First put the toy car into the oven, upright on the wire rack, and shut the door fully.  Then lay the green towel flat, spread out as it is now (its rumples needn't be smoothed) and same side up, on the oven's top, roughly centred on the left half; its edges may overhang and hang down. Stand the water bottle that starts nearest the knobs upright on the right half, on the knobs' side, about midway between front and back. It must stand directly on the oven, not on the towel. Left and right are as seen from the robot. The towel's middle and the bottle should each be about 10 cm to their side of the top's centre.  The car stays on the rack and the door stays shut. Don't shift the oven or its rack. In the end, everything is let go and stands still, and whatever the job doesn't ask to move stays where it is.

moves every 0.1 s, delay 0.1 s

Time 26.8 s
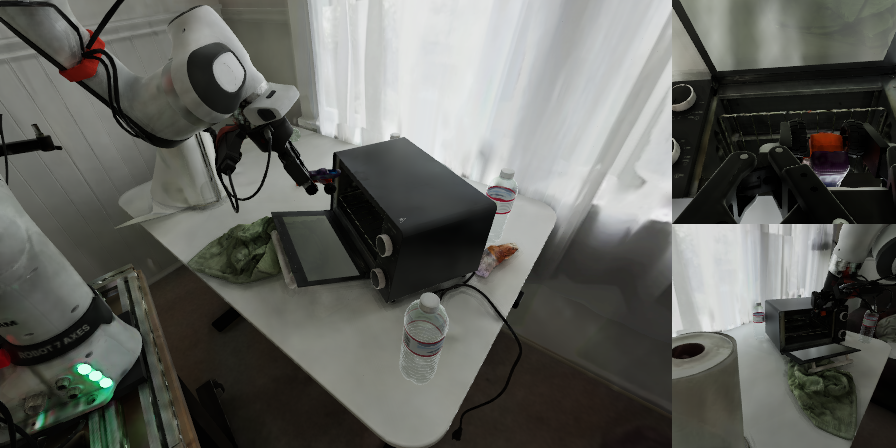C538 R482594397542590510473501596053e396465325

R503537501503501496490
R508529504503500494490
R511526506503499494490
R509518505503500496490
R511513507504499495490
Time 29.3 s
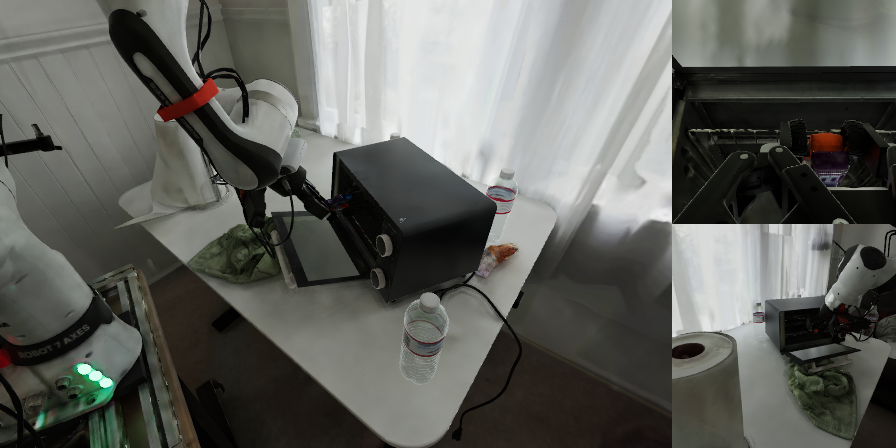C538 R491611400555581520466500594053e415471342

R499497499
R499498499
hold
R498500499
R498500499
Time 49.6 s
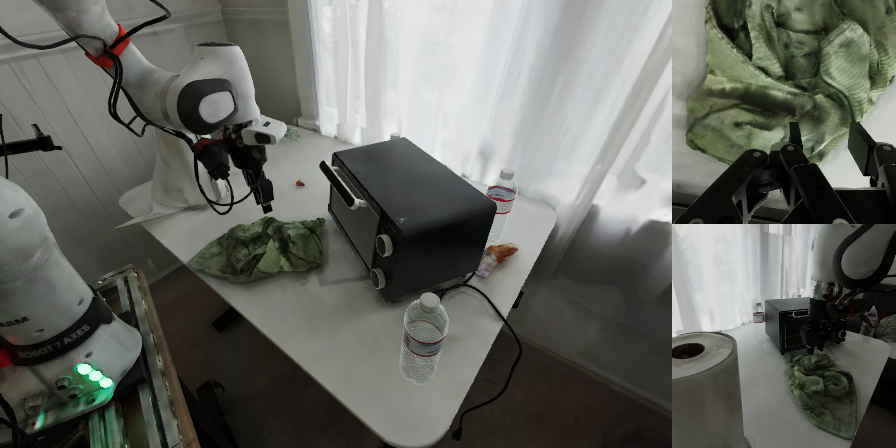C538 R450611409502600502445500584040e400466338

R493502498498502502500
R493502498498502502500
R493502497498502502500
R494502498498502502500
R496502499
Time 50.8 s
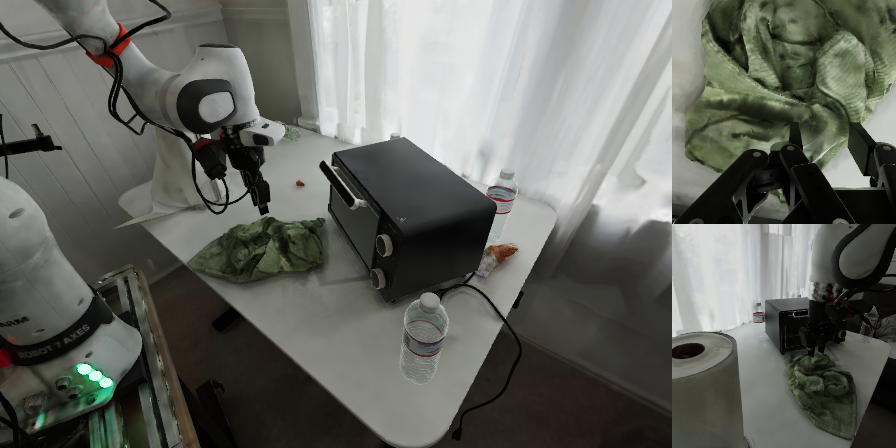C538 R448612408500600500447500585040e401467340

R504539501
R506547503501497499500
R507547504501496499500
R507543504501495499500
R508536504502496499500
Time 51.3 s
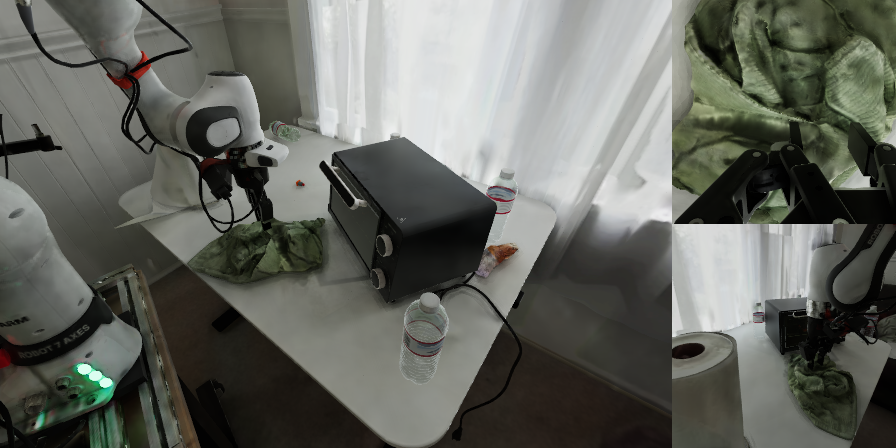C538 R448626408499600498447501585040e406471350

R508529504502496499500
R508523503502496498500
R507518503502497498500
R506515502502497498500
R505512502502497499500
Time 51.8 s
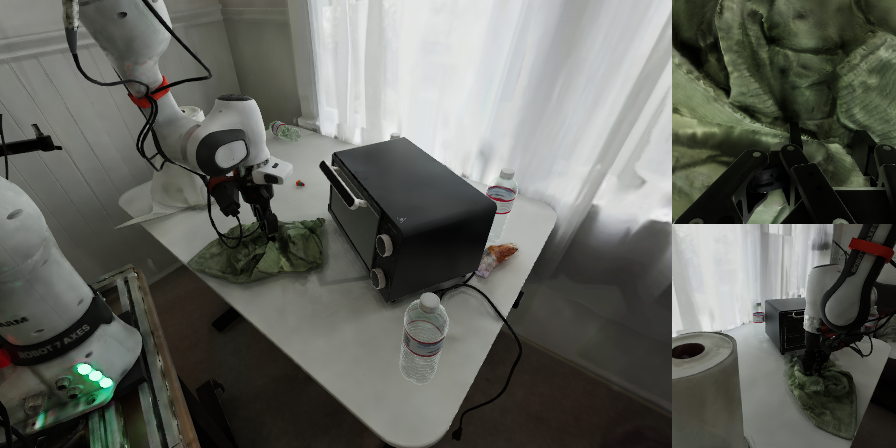C538 R448635408499600498447501585040e411475358

R505511502502497499500
R504511502502497499500
R504513501502497499500
R503512501502497499500
R503511501502496499461
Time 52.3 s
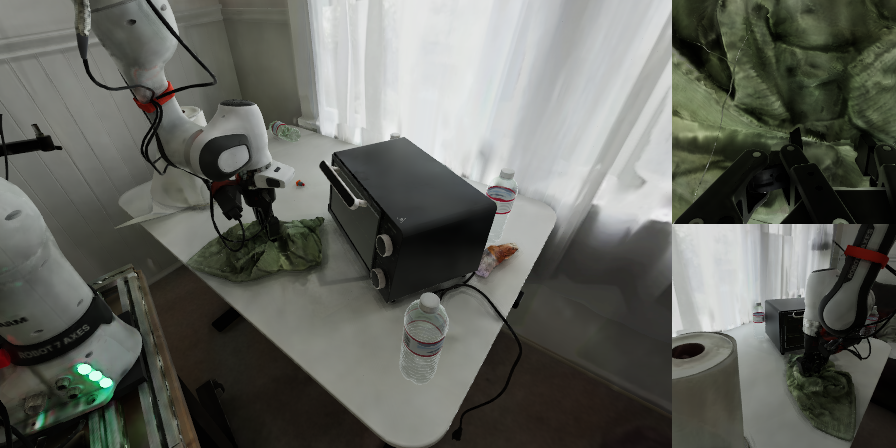C538 R449637409499600498447501585040e412477360

R503510500502496499461
R502510499502497499463
R502511496501497499473
R501511496501497499482
R499511496501497499491
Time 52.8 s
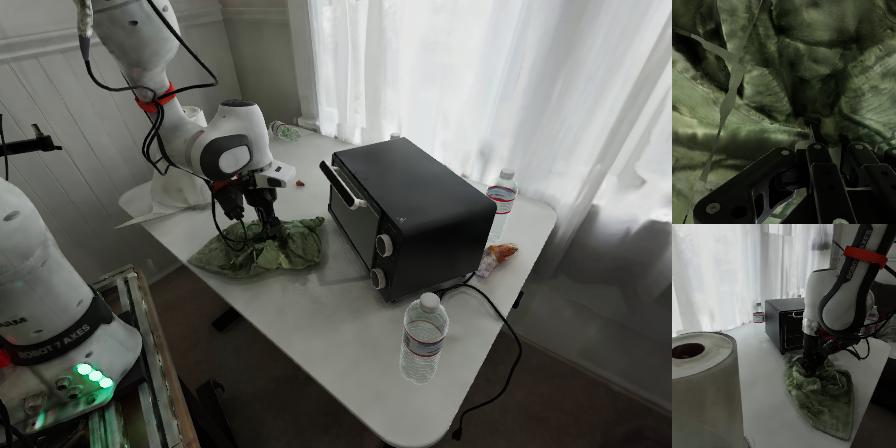C538 R450637410500600499447500585010e413477360

R499511496501497499491
R499511496501497499491
R499511496501497499491
R499511496501497499491
R499511496501497499491
R499511496501497499491
R499511496501497499491
R499511496501497499491
R499511496501497499491
R499511496501497500491
R499511496501497500491
R499511496501497499491
R499511496500497499491
R499511496500497499491
R506493501500497499491
R514475506500497499491
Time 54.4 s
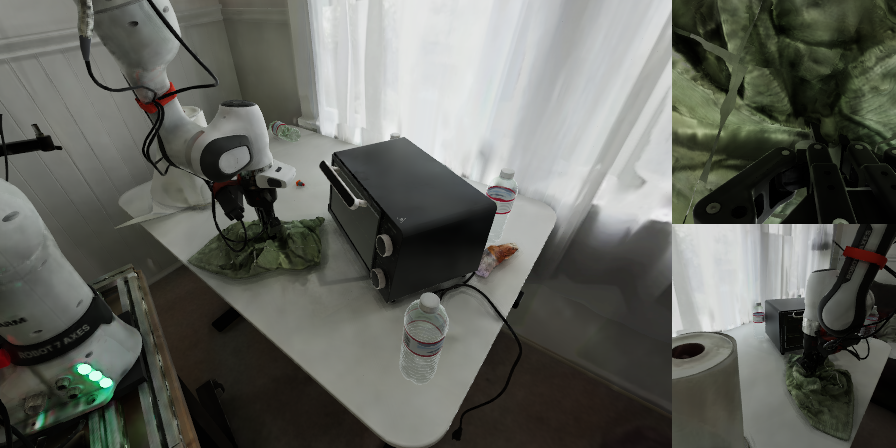C538 R450637410500600500447500585010e412476359

R520457510500496499491
R524441512500496498491
R521427507499495496491
R516419500498494494491
R509414493496495492491
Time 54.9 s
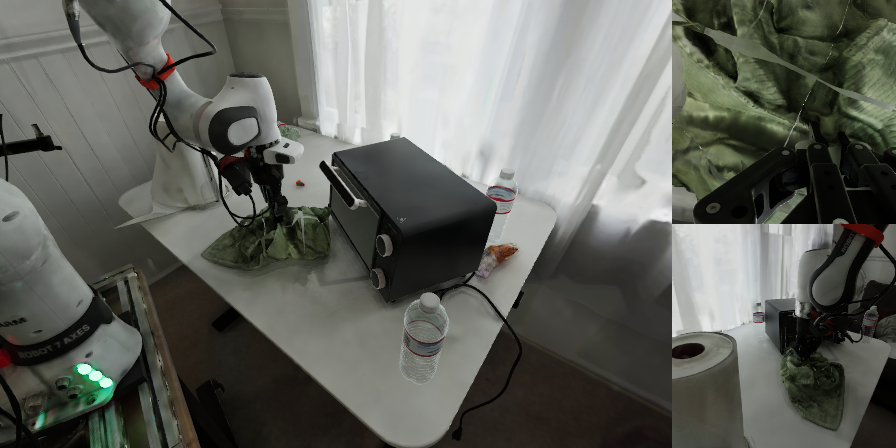C538 R457620416500600498445502584010e408472351

R504412490496496490491
R501412489495496489491
R501413488495496489491
R501414488495496489491
R501415489495496489491
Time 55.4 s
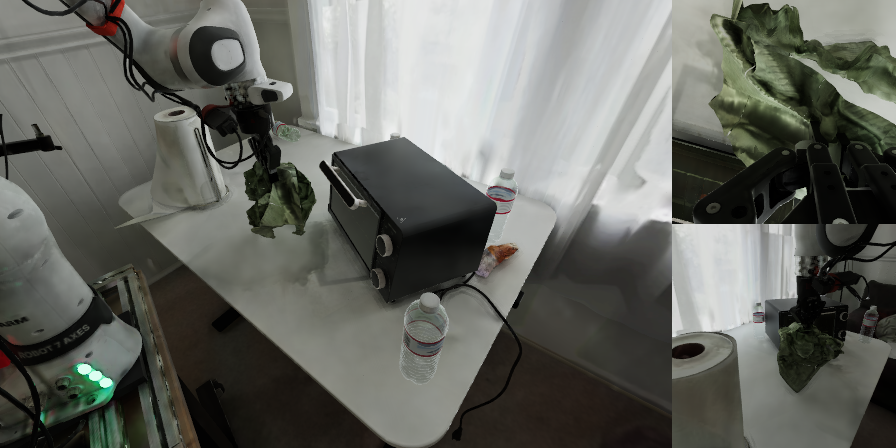C538 R457589415510599492442512581010e396465333

R505419490495495488491
R509423492495495487491
R520434495495496486491
R529444497495496485491
R540461500495497484491
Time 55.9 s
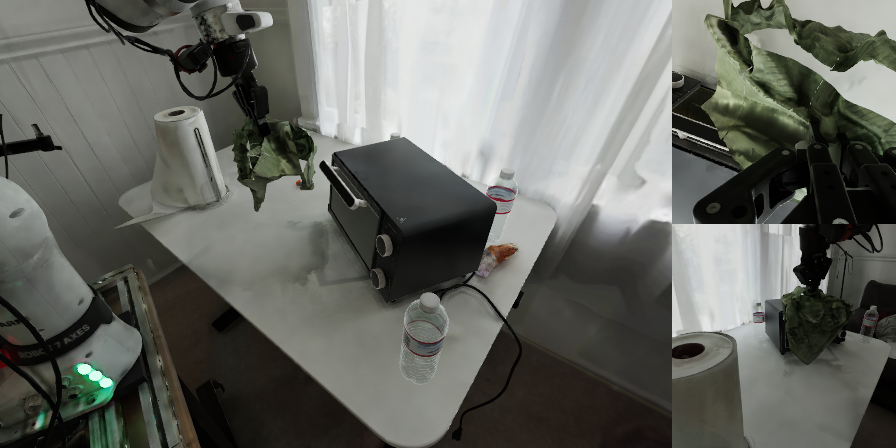C538 R460562413523596488441524577010e389464322

R548473503496497483491
R545484503496498485491
R548493506497498486491
R552498509497497486491
R556501513498497485491
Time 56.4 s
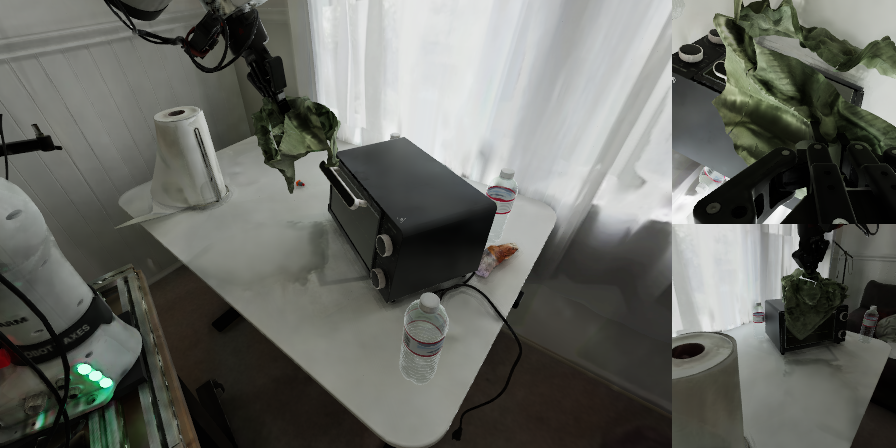C538 R475555414539591484445537575010e390464324

R546502512499497488491
R545502514499497490491
R548502515499496490491
R554501516500496490491
R545501514500497492491
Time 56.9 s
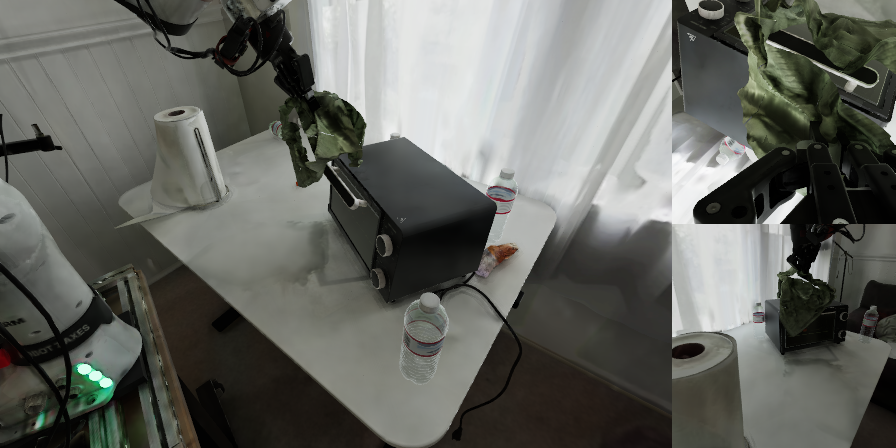C538 R490556417549586483448544573010e395465332

R546503515500497494491
R548502517500496495491
R554502519500496495491
R546502516500496495491
R548503517499495496491
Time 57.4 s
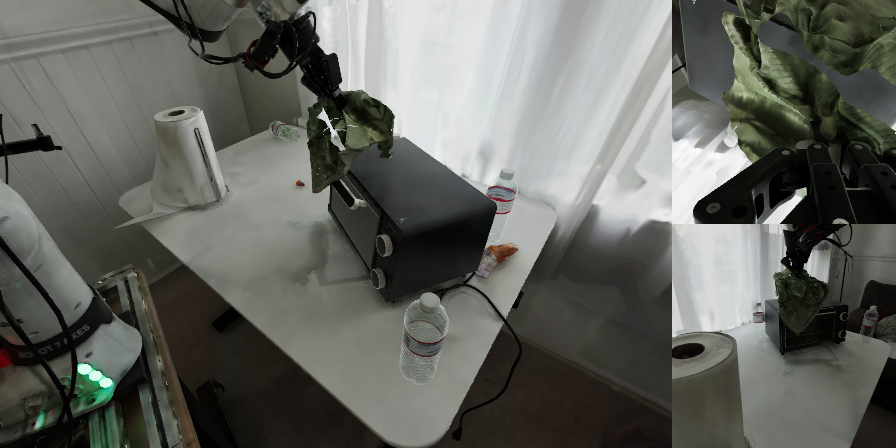C538 R504557421552584483451545575010e402467339

R550503518499494496491
R555502520499493496491
R548501516499493497491
R549502516499494497491
R550502518499494497491
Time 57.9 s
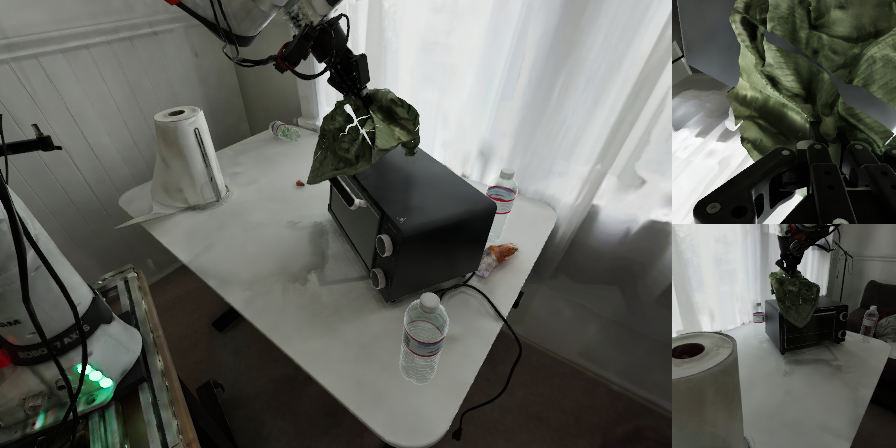C538 R517559425553583484452546575010e410471347

R554502520499494497491
R545502517499494498491
R547504518499494499491
R548505519500494500491
R553505521500494500491
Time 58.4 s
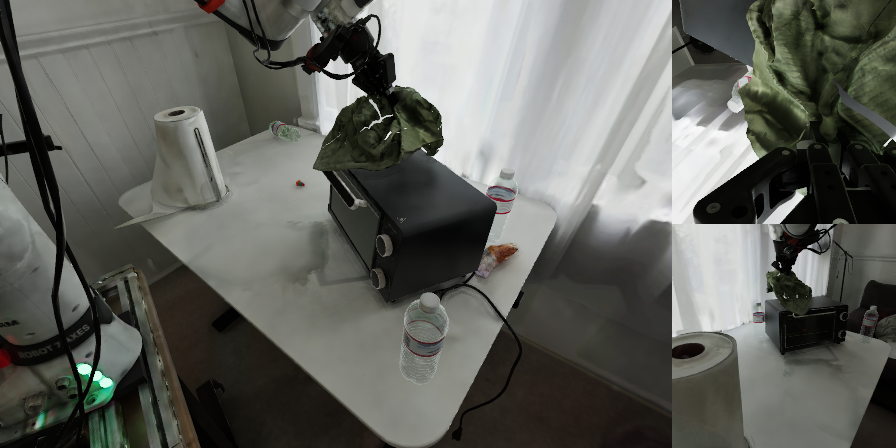C538 R531560429555582484451547574010e418477355

R551515520501494507491
R548525520501494513491
R539534517502494519491
R532538515502495523491
R523538512504497524491
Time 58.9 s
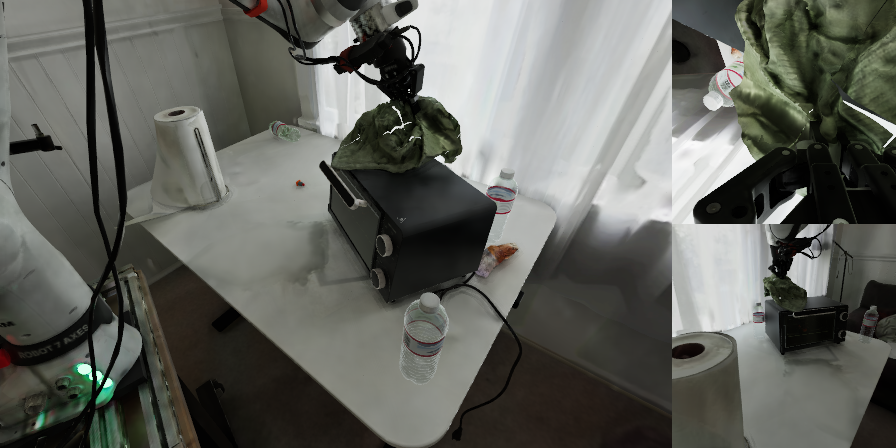C538 R543570433539591487443535574010e430487362

R517537511505499524491
R513533509507501523491
R511530508508503522491
R507523508509507518491
R505517507510512514491
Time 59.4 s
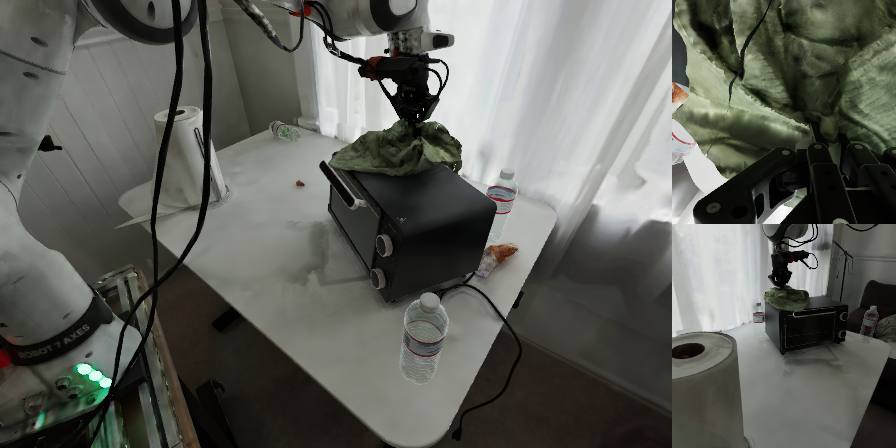C538 R544583435508599493441510580010e443501365

R498508505508517508491
R491503503505522504491
R484500500502524501491
R480500498500523500491
R481499495500518500491
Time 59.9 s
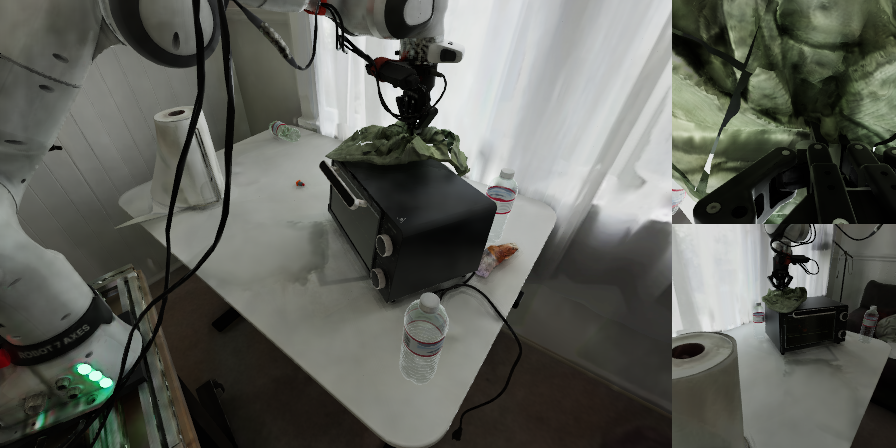C538 R541585436499600500463500593010e446504364

R482499493500514499491
R486499491500510498491
R488500490500508498491
R489500490499507497491
R489500490499507497491
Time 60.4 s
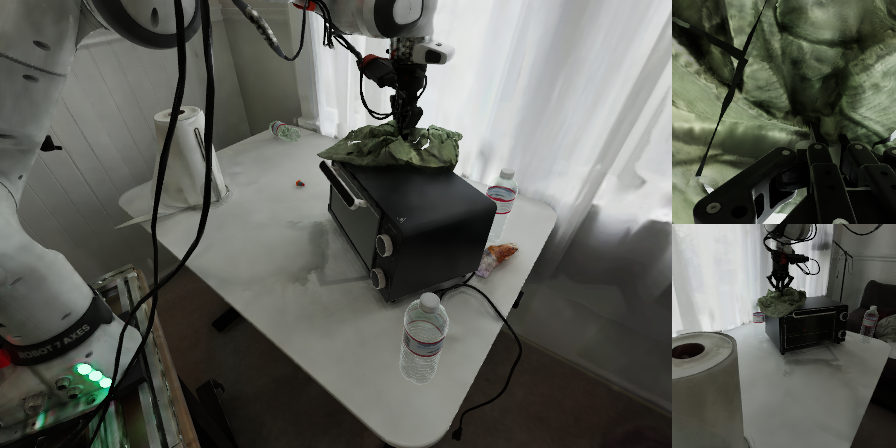C538 R535585436498600500476499597010e443500363

R490500490499507497491
R491500490500506497491
R494500490500504497491
R497500491500502497491
R499500491500501497531
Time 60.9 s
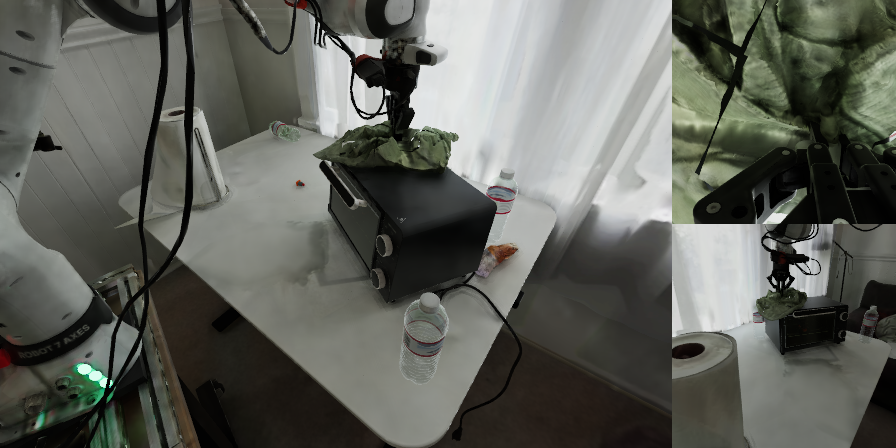C538 R532585436498600500481500598010e441496362

R501500492500501497531
R501500492500501497529
R502500493500501497520
R501500493499501498511
R500500495
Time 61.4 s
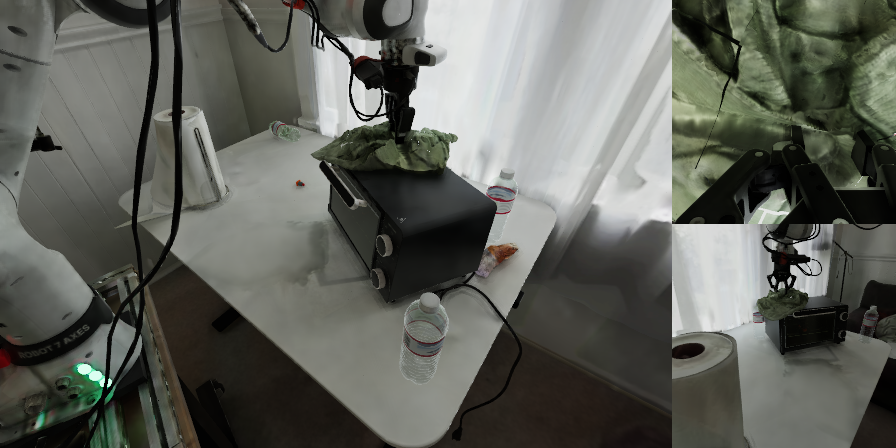C538 R533585434500600500482500598040e440495362

R499499498
hold
hold
hold
hold
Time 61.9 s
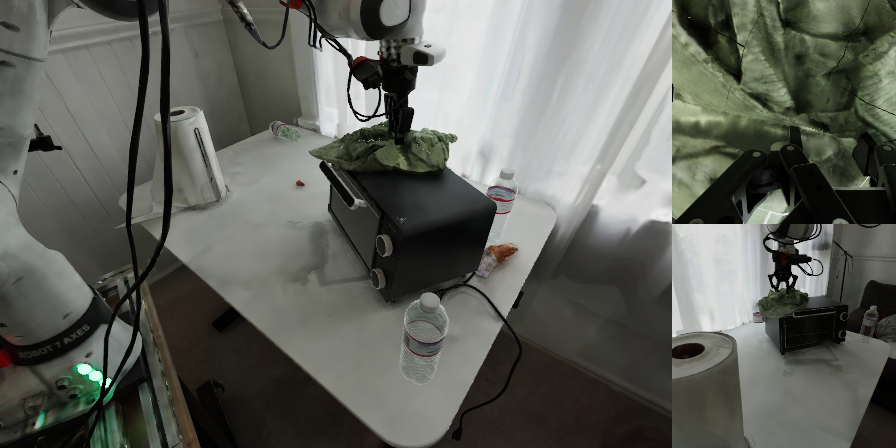C538 R532584434500600500483500598040e439494362

hold
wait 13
R501479500
R501457499
R498448488500500499500
R495447476
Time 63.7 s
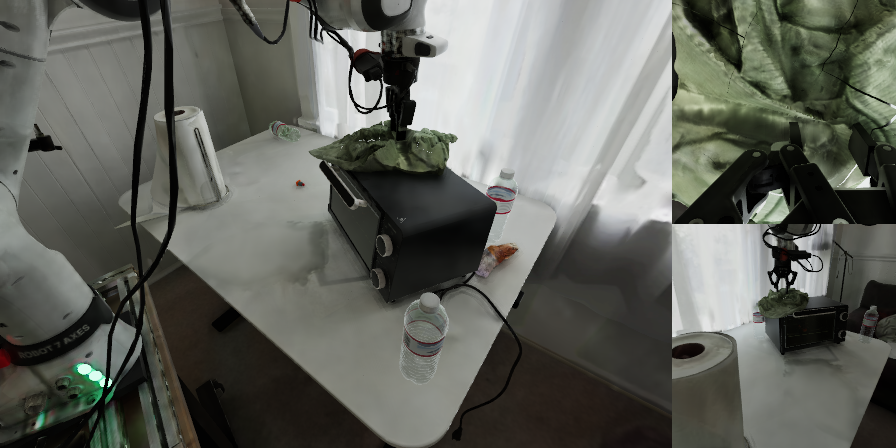C538 R533577434501600500483500599040e438492360

R492464460500500498508
R490481448500500497508
R487495441499500496506
R486502439500499495505
R484504439500498495505
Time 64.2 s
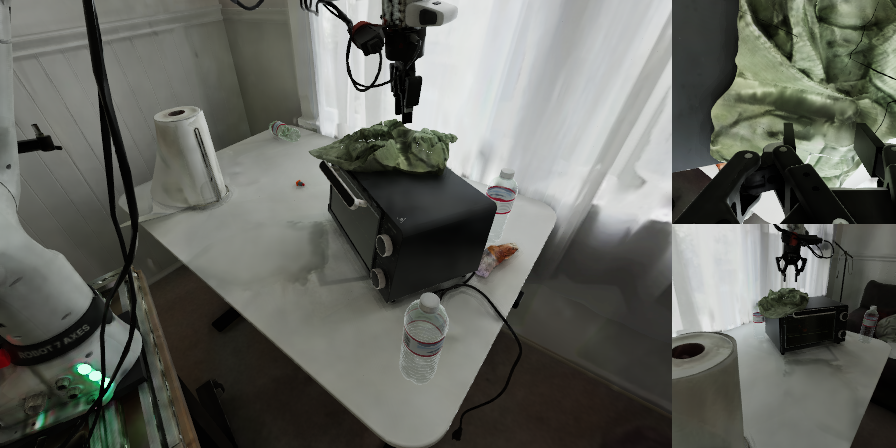C538 R534567422505600501487499599049e432484354

R483503438500497494505
R484502452499497495500
R483501452499497495506
R483502451499496495506
R484502446500496494500
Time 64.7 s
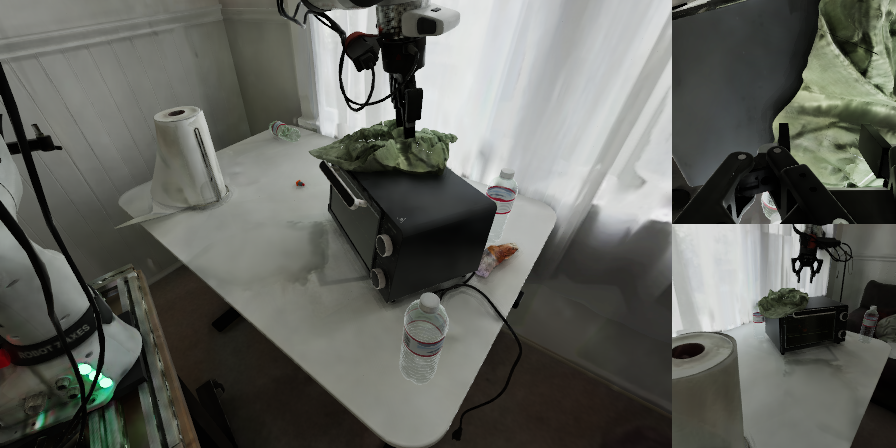C538 R532568406510600502488499599060e424476345

R486502455499496495500
R486501453499497495505
R485501452499497494505
R485502447500497494500
R486502457500497495500
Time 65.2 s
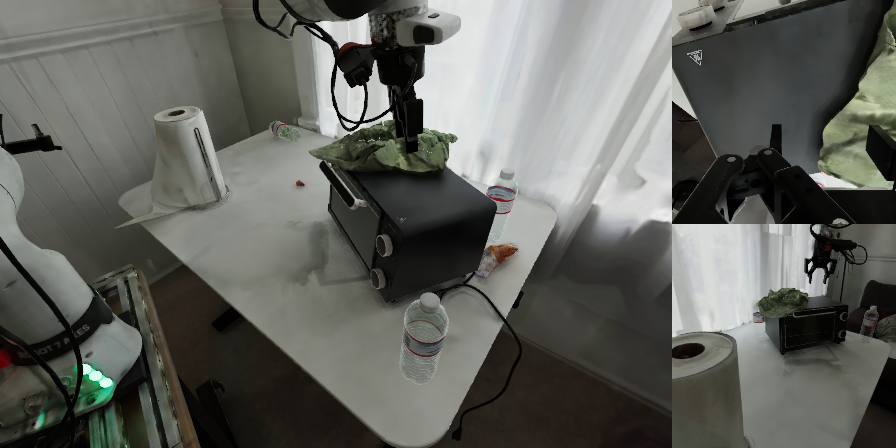C538 R531569391515599502490499599065e417471339

R485501455500497495506
R485501453499496494506
R485502448499496493500
R485502458499496495500
R484502456499497495505
